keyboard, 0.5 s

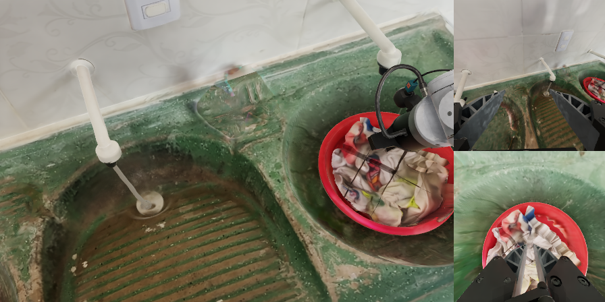R 307 696 421, -4 94 33, 96 -5 27, 9. L -324 394 131, -6 58 81, 100 -2 8, 83. Camera 729, 0 86 50, 100 0 0

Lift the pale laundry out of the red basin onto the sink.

R> r9 s2 i1 x9
